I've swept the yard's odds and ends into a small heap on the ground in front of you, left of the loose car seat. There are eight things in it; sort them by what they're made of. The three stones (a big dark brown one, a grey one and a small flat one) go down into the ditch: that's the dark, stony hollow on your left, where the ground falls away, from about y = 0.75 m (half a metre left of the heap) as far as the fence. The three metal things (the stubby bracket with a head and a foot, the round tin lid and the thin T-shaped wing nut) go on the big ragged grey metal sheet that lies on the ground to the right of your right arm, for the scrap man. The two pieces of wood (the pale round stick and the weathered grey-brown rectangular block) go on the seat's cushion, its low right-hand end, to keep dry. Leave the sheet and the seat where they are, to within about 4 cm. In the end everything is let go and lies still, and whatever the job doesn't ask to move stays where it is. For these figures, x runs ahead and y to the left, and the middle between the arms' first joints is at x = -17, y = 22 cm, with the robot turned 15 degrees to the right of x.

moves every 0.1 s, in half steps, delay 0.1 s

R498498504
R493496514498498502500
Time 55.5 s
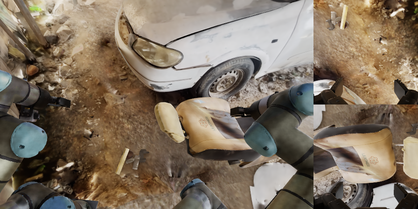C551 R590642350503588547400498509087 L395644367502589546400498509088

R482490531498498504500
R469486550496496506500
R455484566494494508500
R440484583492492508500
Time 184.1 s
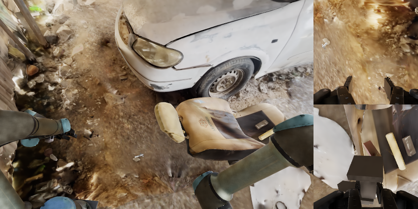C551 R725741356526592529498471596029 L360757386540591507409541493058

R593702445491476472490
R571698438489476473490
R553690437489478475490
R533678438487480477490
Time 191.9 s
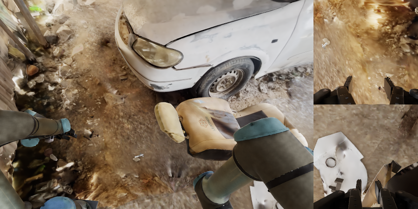C551 R658737322516598510436502577027 L360757386540591507409541493058

R410404497492492508500
R412404497492492508500
R412404499493492510500
R412404499493490510500
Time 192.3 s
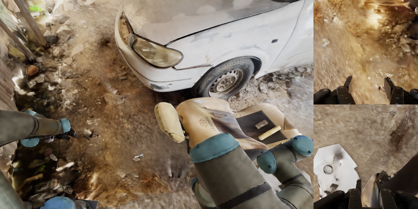C551 R641719322509599506432502573027 L360757386540591507409541493058

R412404499493492510500
R412406497493492510500
R412404497493492510500
R444440497494494506500
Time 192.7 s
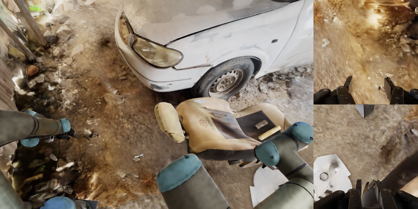C551 R625702321502600502428500569027 L360757386540591507409541493058

R476474499
hold
hold
hold
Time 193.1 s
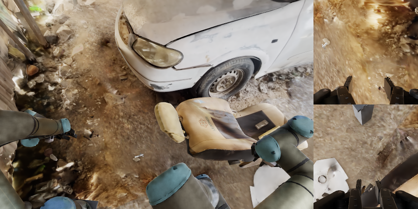C551 R620697321500600500426500568027 L360757386540591507409541493058

R500496506500498500500
R499488518500492498500
R496476538500482496500
R491464559500470494500
R484452579500460494500
R473444600498452492500
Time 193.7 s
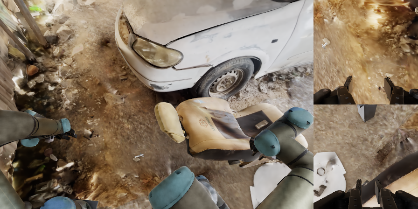C551 R619692329503600500418502558027 L360757386540591507409541493058

R458438618497444490500
R439432635499438488500
R418428647501432488500
R392426656501428488500
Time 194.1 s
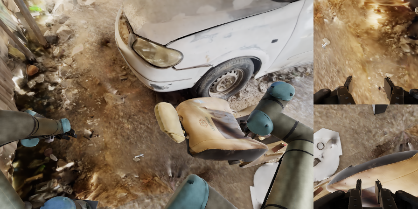C551 R610680351509600502404508525027 L360757386540591507409541493058

R364426659501424488500
R334426659501424486500
R306428650503422486500
R281432636503422486500
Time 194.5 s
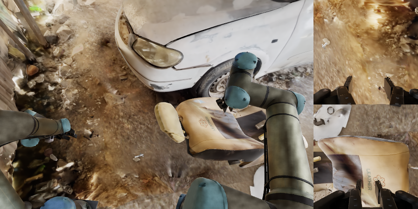C551 R585666380515598509404517479027 L360757386540591507409541493058

R258438615505422488500
R242442592505424488500
R231448564507428488500
R232452536507432490500
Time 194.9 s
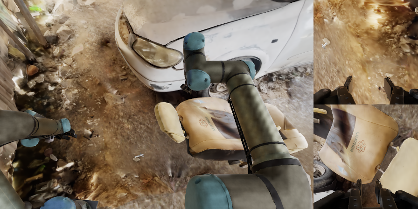C551 R540654400516597520427526437027 L360757386540591507409541493058

R238460512507436490500
R255466491506440492500
R276474476506448492500
R308478464506456494500
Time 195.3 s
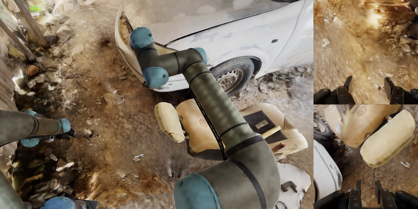C551 R493647402512595531459533415027 L360757386540591507409541493058

R344482462506464496500
R386488468504474498500
R431494480502484498500
R470498492502494498500
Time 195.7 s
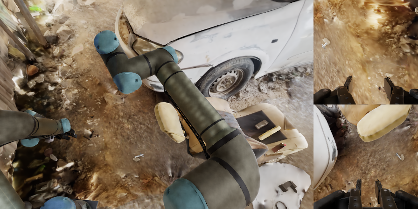C551 R465643396506593536479536409027 L360757386540591507409541493058

R494500496
hold
hold
hold
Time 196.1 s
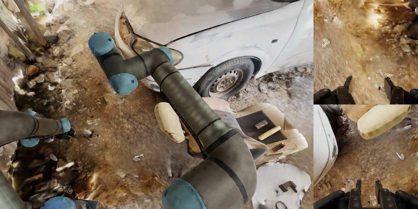C551 R464643396507593536480537409027 L360757386540591507409541493058

hold
R492522508498498498500
R476584531494492492500
R453678557489482485500
R438774569483472479500
R456702544487480485500
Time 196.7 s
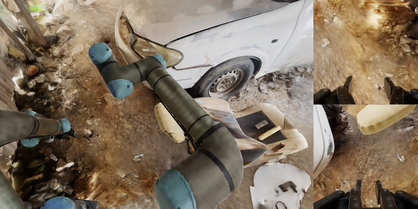C551 R457670404511594532491533406027 L360757386540591507409541493058

R460746534485476481500
R465812520483470477500
R473778513483474479500
R489788485483474481500
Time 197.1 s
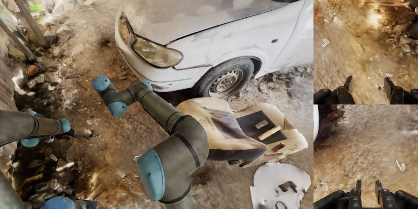C551 R451714408517595525508524403027 L360757386540591507409541493058

R506826456479468477500
R508788456481472481500
R527762437481474481500
R542762414481472481500
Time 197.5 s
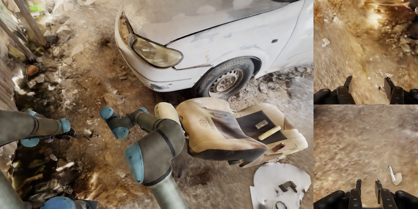C551 R451764402525595518527511404027 L360757386540591507409541493058

R540732422483476483500
R542680424485480487500
R542648430487484491500
R544648426487482489500
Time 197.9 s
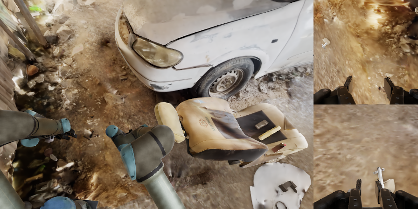C551 R459803388532594513541499409027 L360757386540591507409541493058

R520564467496492494500
R506518492
hold
hold
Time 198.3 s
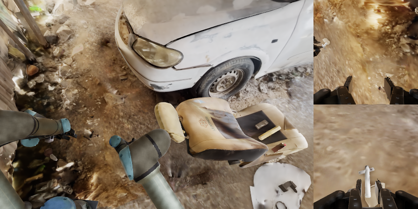C551 R463816382535593512545494411027 L360757386540591507409541493058

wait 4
R504506500
R506512502
R508516504
R508516504
R506512506
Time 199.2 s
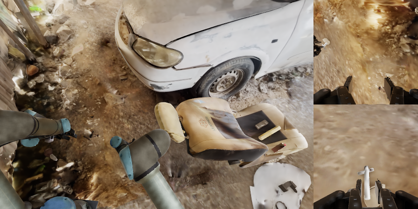C551 R463818382535593511545494411027 L360757386540591507409541493058

R504512504
R504510504
R506510504
R506508504
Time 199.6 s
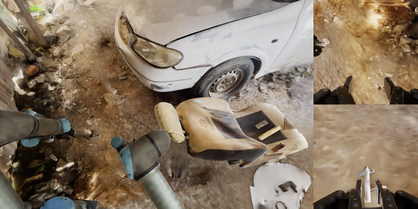C551 R464820382535593511545494411027 L360757386540591507409541493058

R504508504
R504506504
R504506504
R504506504
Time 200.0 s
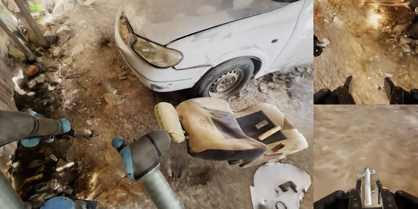C551 R465821383535593511545494411027 L360757386540591507409541493058

R502506502
R502504502
R504504502
R504506502
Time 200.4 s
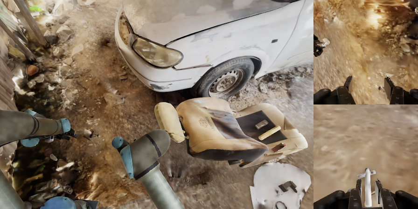C551 R465822383535593512545494411027 L360757386540591507409541493058

R504506502
R504506502
R502504504
R504504504
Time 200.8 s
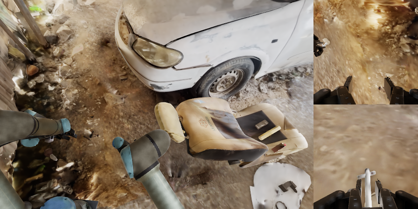C551 R466823383535593511545494411027 L360757386540591507409541493058

R502504504
R504504502
hold
hold
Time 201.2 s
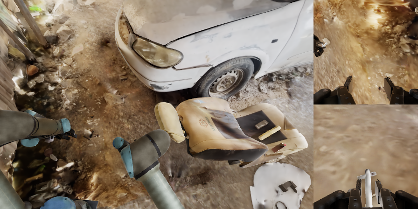C551 R466824383535593512545494411027 L360757386540591507409541493058

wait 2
R502502500
R502504500
R502506502
R502506502
R500504502
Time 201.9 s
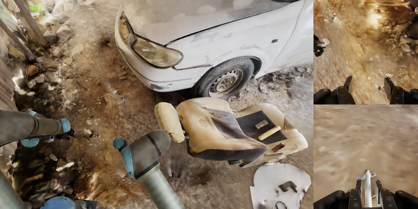C551 R467825383535593511545494411027 L360757386540591507409541493058

R500504502
R500504502
R502506502
R502504502
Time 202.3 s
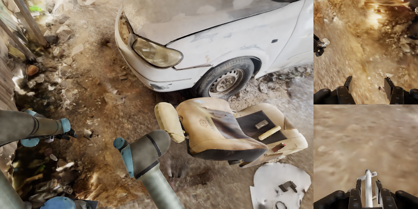C551 R467826384535593511545494411027 L360757386540591507409541493058

R502504502
R500500500
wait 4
R498496500
hold
hold
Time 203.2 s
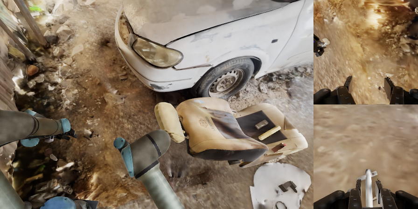C551 R467826384535593511545494411027 L360757386540591507409541493058

hold
hold
R498498500500500500473
R500500500500500500473
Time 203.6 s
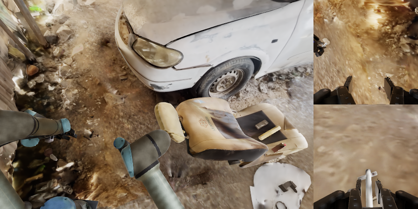C551 R467826384535593511545494411027 L360757386540591507409541493058

R500500500500500500473
R500500500500500500475
R500500500500500500476
R500500498500500500482
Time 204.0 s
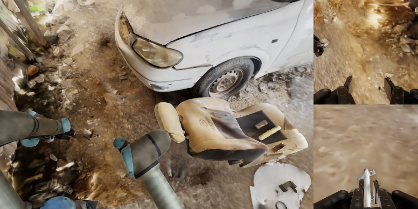C551 R467825384535593512545494411016 L360757386540591507409541493058

R500504498500500500486
R502504496500500500495
R502502498
R502502498
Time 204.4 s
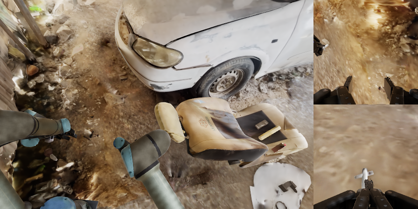C551 R467825384535593512545494411000 L360757386540591507409541493058

hold
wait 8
R498490498
R492480496
R488466495498500502530
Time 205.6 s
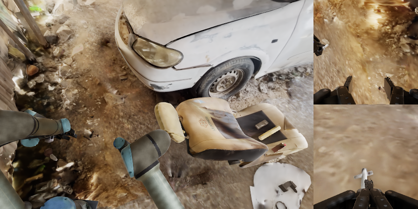C551 R467824383535593512545494411000 L360757386540591507409541493058

R484458497500500502530
R486458497500502502529
R486462499500500500517
R492478500500500500505
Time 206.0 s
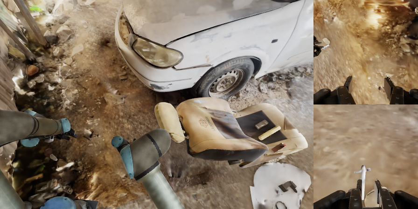C551 R464818382534593511545494411027 L360757386540591507409541493058

R496488500
hold
hold
R498496504
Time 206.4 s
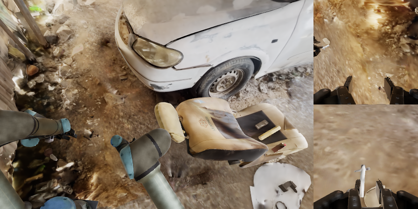C551 R464817382534593511545494411030 L360757386540591507409541493058

R498496504
R498498502
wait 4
R492474496500500500510
R483448491500500500510
R478418467504500502510
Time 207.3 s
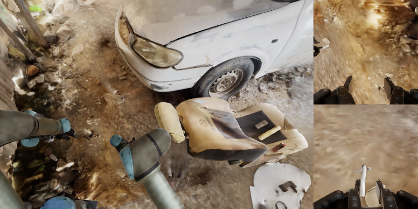C551 R463814382534593511545494411034 L360757386540591507409541493058

R477410447508498506500
R486410419515496509500
R493416404519494513500
R500422392523494513500
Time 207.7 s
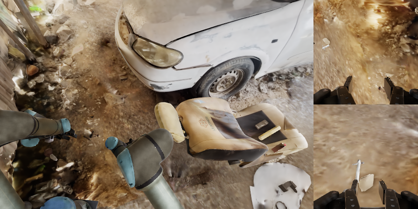C551 R459798372530594518547502412040 L360757386540591507409541493058

R500422394523494515500
R500424394523494515500
R500424394521494515500
R500422392521494513500
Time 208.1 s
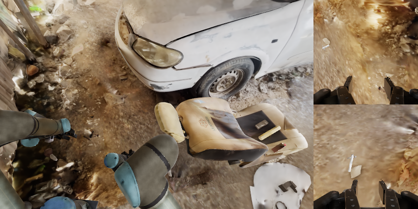C551 R459783352520592532549519415040 L360757386540591507409541493058

R500422392521494513500
R500422392523494515500
R500424394523494515500
R502424394523494515500
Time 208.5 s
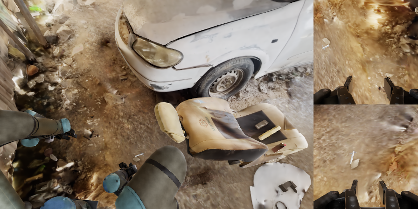C551 R459769333511588546550535421040 L360757386540591507409541493058

R500424394521494513500
R500422392521494513500
R500422392521494513500
R502422392523494515500
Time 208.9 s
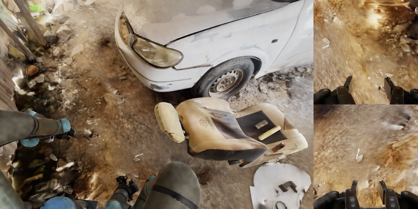C551 R459755313501582558549550428040 L360757386540591507409541493058

R502424392523494515500
R500452432515496509500
R501480472504498504500
hold
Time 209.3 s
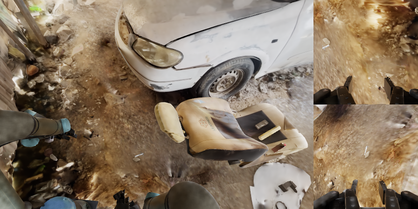C551 R459743297493574567547562437040 L360757386540591507409541493058

hold
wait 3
L502502502
L510506505498498502500
L522514509494496502500
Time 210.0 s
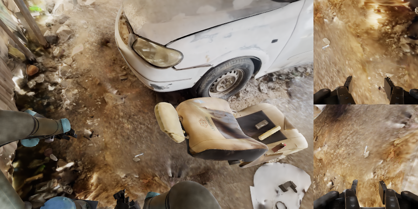C551 R459743297493574566547561436040 L360757387540591507409540493058

L537522514490492503500
L547530518486490503500
L559536523484490505500
L569542524482488507500
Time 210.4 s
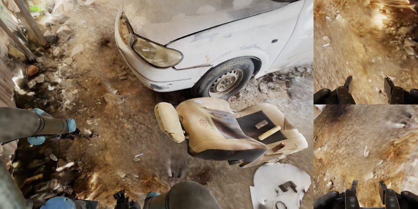C551 R459743297493575566547561436040 L367761389538592503409538486058

L579548524482486509500
L587552523481484511500
L595556521481484511500
L603558519481482513500
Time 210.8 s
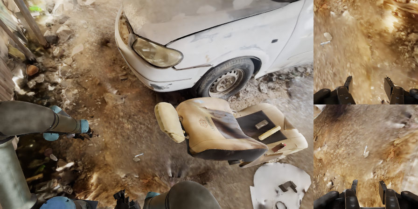C551 R459743297493575566547561436040 L381770393533594495408530474058

L609562512481480515500
L615564508483478519500
L616566502483478521500
L618566496487478521500
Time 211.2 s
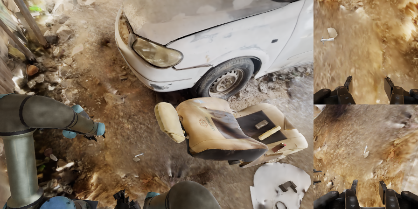C551 R459743297493575566547561436040 L401781396524596488410517459058

L618566490487478521500
L617566484491476522500
L613564478493476522500
L609562472495478522500
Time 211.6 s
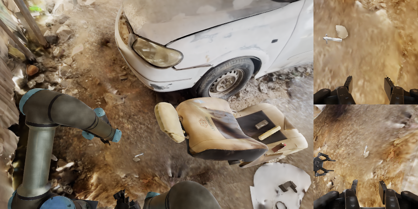C551 R459743297493575566547561436040 L423793394513598483416502446058

L604560468497478520500
L600558465499480520500
L592556461503480520500
L582552462503482518500
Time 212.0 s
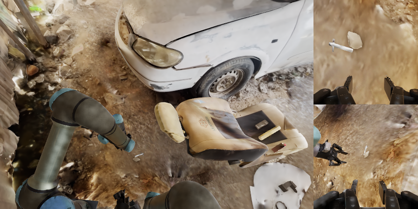C551 R459743297493575566547561436040 L442804388502598483425490435058

L574548462505482516500
L566542464505484514500
L558536467505486512500
L547530472505488510500
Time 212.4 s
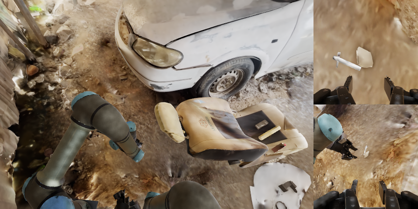C551 R459743297493575566547561436040 L455812381494599485434485427058

L537524476504492508500
L525518481504494506500
L515512489
L506506496
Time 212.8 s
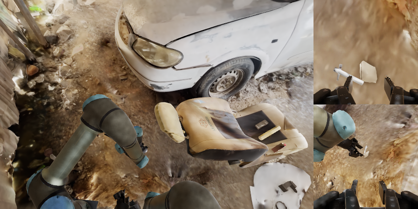C551 R459743297493575566547561436040 L462816377491599488438484423058

hold
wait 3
L500508498500500500493
L498512496500500500493
L498516496500500500493
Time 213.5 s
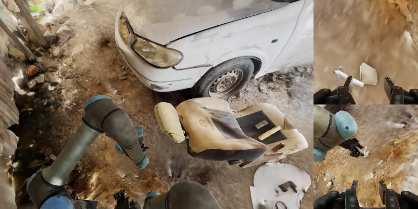C551 R459743297493575566547561436040 L462817376490599488439484423055

L498514496
L498514496
L500512498
L500510498
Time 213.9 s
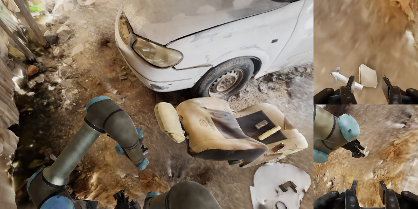C551 R459743297493575566547561436040 L462820376490599488439484423051

L500510498
L498508498
L498508498
L500506498
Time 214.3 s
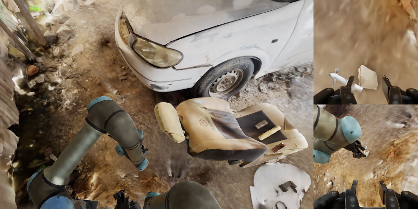C551 R459743297493575566547561436040 L461822375490599488439484423051

L500506498
L500506500
L498506500
L498506500
